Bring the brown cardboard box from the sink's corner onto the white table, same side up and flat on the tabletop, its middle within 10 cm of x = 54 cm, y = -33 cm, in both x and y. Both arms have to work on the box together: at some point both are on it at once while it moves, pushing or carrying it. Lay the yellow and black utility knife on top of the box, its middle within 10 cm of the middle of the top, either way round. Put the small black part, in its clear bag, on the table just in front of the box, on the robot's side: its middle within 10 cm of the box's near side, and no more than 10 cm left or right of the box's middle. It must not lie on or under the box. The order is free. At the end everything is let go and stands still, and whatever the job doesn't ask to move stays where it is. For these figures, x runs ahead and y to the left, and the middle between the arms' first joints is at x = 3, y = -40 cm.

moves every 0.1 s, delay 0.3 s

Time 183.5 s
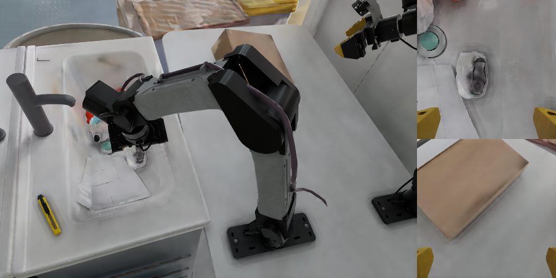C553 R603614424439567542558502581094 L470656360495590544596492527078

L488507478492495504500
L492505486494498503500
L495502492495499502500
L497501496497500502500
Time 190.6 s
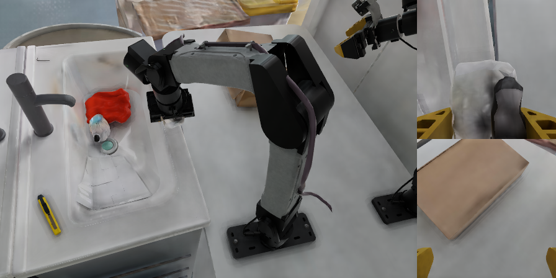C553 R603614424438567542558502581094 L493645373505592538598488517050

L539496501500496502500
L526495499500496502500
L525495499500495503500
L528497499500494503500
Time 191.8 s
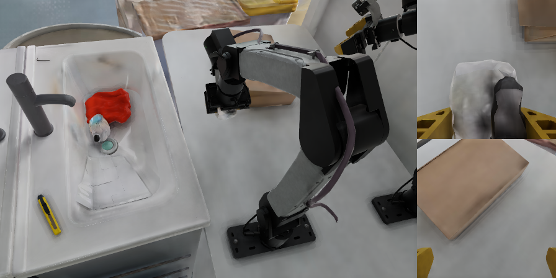C553 R603614424438567542558502581094 L527644382505593537598489515050

L534498502501494503500
L521498499501494503500
L519497499502493503500
L522497501502493503500
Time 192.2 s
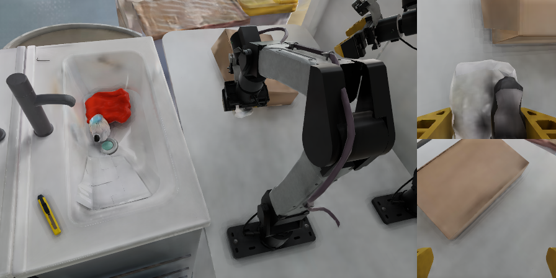C553 R603614424438567542558502581094 L539644384505593537598489515050

L532497503502494503500
L519497501502494503500
L517502504502493503500
L519507507502493503500
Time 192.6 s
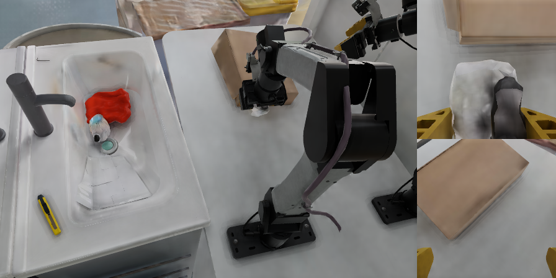C553 R603614424438567542558502581094 L550644386505593536598489515050

L523510507502494503500
L512520504501494503500
L500525503501494503500
L494531497499494504500
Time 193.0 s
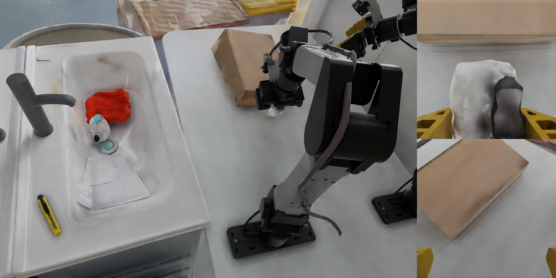C553 R603614424438567542558502581094 L561645388505593537598488515050

L492527491497495504500
L492523491498496504500
L492519494500497504500
L492520494499497504500
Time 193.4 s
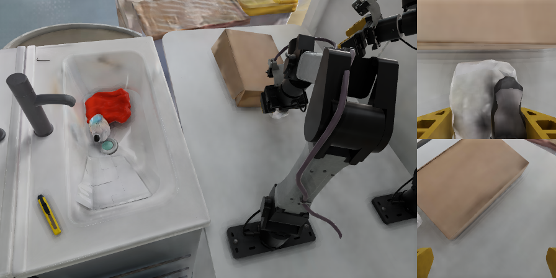C553 R603614424438567542558502581094 L565651391505592539598487517050

L492519492498497504500
L492515493499497503500
L492514493499497503500
L492514493499498503500
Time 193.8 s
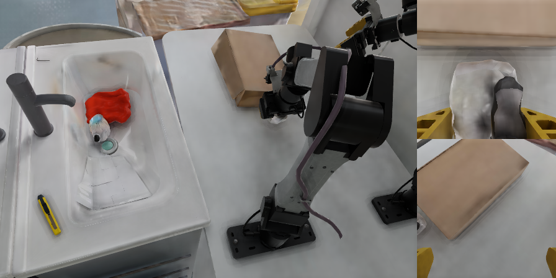C553 R603614424438567542558502581094 L565656391504592539598488518050

L492515492499498504500
L492515492499498504500
L492511493499498504500
L492509493498498504500
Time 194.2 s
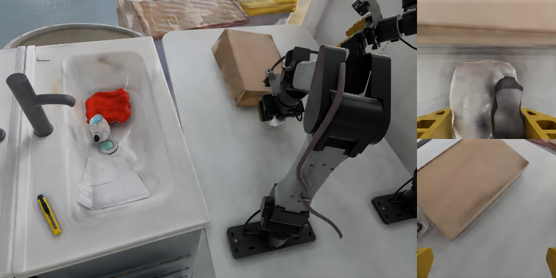C553 R603614424438567542558502581094 L565659391504592539598488518050

L492507493499498503538
L492506494499498503538
L492505494499498503520
L493505494499498503500
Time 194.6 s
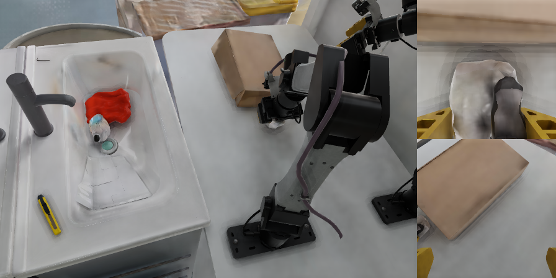C553 R603614424438567542558502581094 L565660390504592539598488518059

L493505495500498503500
L494503497500498503500
L496500498
L498498500
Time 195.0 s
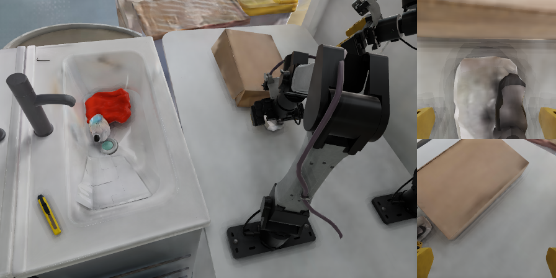C553 R603614424438567542558502581094 L564662389503592538598489519087

hold
hold
hold
hold
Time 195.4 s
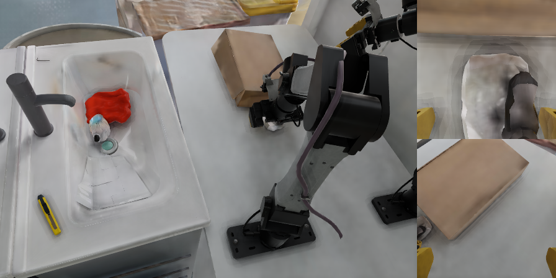C553 R603614424438567542558502581094 L563662389500592538598491520087

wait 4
L503490499
L506480499
L507461500
L506443506505500499500
L493435505507499499500
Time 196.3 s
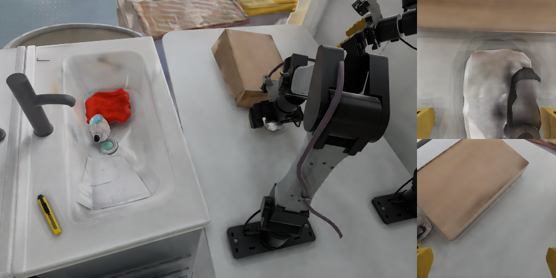C553 R603614424438567542558502581094 L563662387500593536597492521087

L480437499508497499500
L469458491506497499500
L463474490505497499500
L464487487502499500500
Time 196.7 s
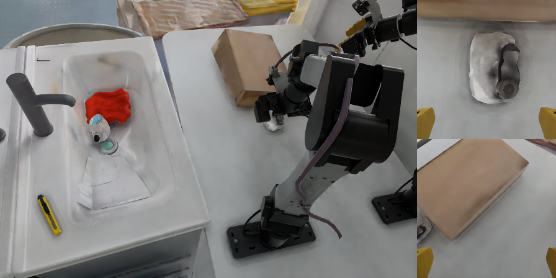C553 R603614424438567542558502581094 L563649382500594533597493521087

L477496488
L478500485498502499495
L473500482499502499495
L466498477499500499490
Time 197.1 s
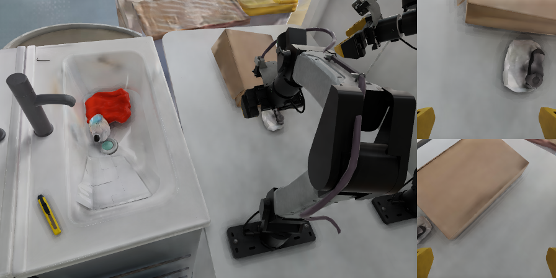C553 R603614424438567542558502581094 L550639378496593538595492529087

L478498485500502499490
L479498485500503499490
L475500482499503499490
L467499477499501499490
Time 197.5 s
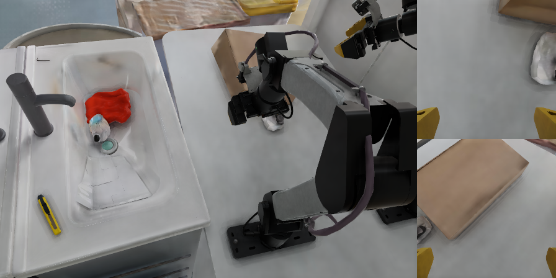C553 R603614424438567542558502581094 L541639371494593536594493533077

L478498486500503499490
L479498486500504499490
L476499483500504499490
L468498479500502499490
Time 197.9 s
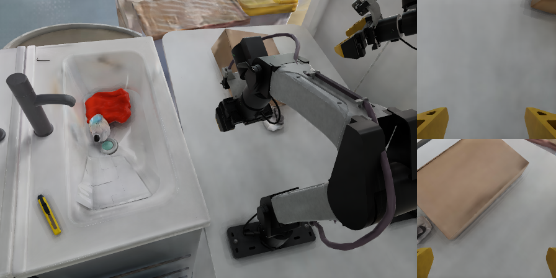C553 R603614424438567542558502581094 L531638364493594534593494537062

L480497487501504499490
L479497487501504499491
L475495486501504499495
L466494482501502500500
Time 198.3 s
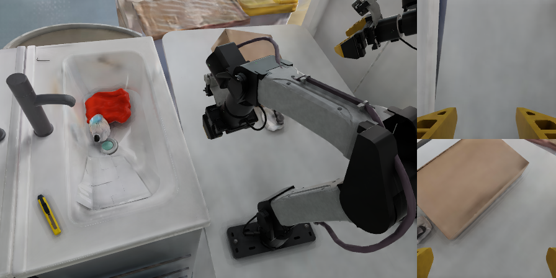C553 R603614424438567542558502581094 L521638358492594532591494540047

L475493492502504500500
L473492494503504501500
L469491491503503500500
L461491486502502500500
